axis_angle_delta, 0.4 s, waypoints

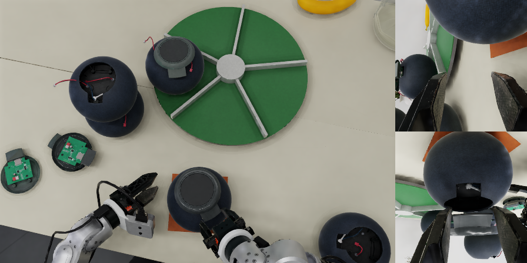R 217 -38 131, 46 44 -78, -69 72 0, 38. L 269 102 61, 77 -52 -36, -45 -5 -89, 42. Camera 140 -23 842, 32 7 -95, 21 -98 0

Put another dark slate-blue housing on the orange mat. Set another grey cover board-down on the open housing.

right position: 0.1 -0.1 -0.5; rotation: -0.09 0.16 -0.98 0.4; gripper: 2.0
left position: 0.0 0.0 -0.1; gripper: 4.1
